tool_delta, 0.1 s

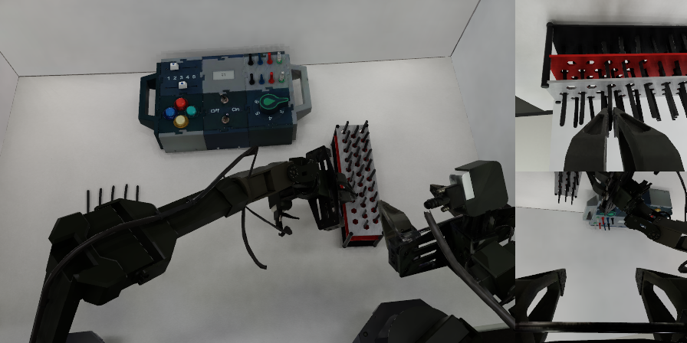R 188 545 218, -30 57 77, -95 -6 -32, 71. L 164 804 334, 66 74 11, -9 -7 99, 3. Camera 931, -2 90 43, 100 2 0

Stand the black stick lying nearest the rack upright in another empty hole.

R500500500500500500500 L504500504500500500497
